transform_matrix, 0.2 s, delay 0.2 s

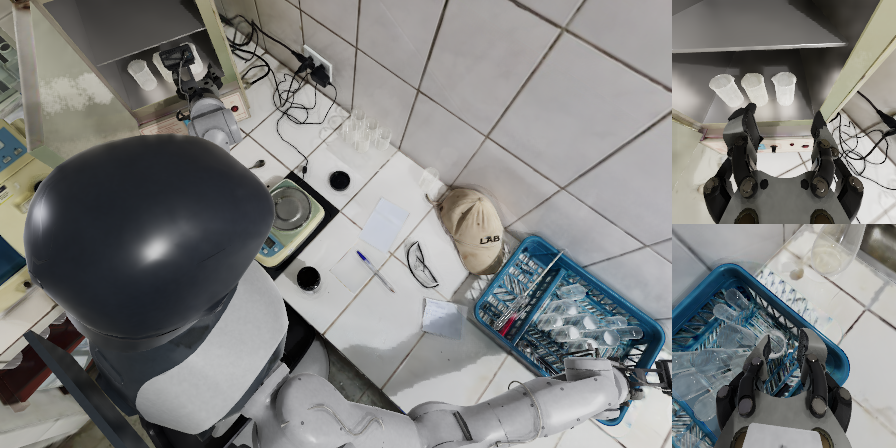R 524 -759 112, 52 -57 -64, -74 -67 0, 37. L 378 506 277, 39 89 -24, 91 -41 0, 70. Camera 123 -211 1016, 24 22 -94, 67 -74 0
right matrix: 0.425 -0.742 0.518 0.524 -0.474 -0.670 -0.572 -0.759 0.771 -0.003 -0.637 0.112; gripper: 0.037
left matrix: 0.103 0.914 0.392 0.378 0.221 -0.405 0.887 0.506 0.970 -0.005 -0.244 0.277; gripper: 0.070

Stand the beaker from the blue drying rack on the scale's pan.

right matrix: 0.430 -0.743 0.512 0.524 -0.479 -0.669 -0.568 -0.759 0.765 -0.001 -0.644 0.095; gripper: 0.035
left matrix: 0.104 0.914 0.392 0.378 0.220 -0.406 0.887 0.506 0.970 -0.006 -0.244 0.277
